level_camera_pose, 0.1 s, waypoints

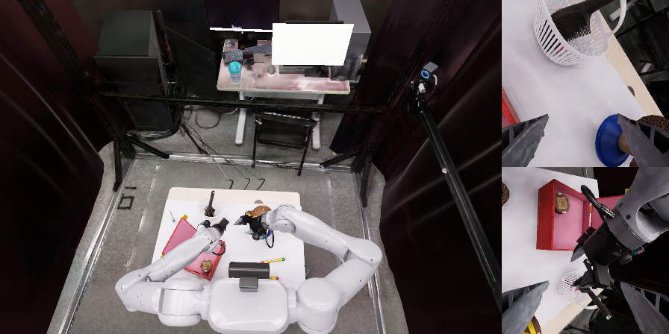R -53 1202 447, -75 65 8, -63 -75 22, 72. L -150 1350 506, 17 83 53, 63 -51 58, 69. Camera 1518, -1 84 54, 100 1 0
R487801362425565508437425522072 L462838376517583553563449558069

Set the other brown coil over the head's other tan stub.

R487802357420560508445422528072 L461839374517580557570450551068
